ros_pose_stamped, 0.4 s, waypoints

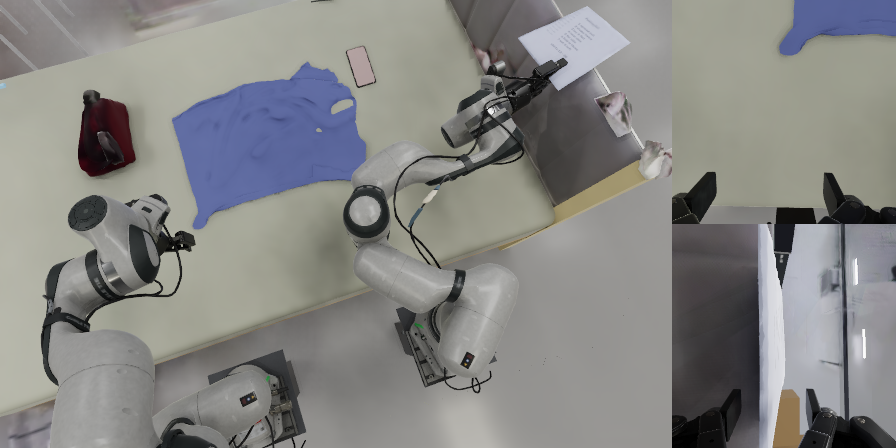R 526 -783 345, 21 -97 15, 0 16 99, 58. L 391 341 254, -1 0 -100, 1 -100 0, 89. Camera 76 3 1226, 25 -9 -96, -32 -95 0
right_pose: {position: {x: 0.5260, y: -0.7825, z: 0.3446}, orientation: {x: 0.646, y: 0.078, z: 0.068, w: 0.757}}
right_gripper: {position: 0.0584}
left_pose: {position: {x: 0.3908, y: 0.3408, z: 0.2541}, orientation: {x: 1.000, y: 0.003, z: -0.003, w: 0.002}}
left_gripper: {position: 0.0892}

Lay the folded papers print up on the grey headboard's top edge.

right_pose: {position: {x: 0.5199, y: -0.7556, z: 0.3384}, orientation: {x: 0.648, y: 0.077, z: 0.069, w: 0.754}}
left_pose: {position: {x: 0.3911, y: 0.3407, z: 0.2543}, orientation: {x: 1.000, y: 0.003, z: -0.004, w: 0.001}}
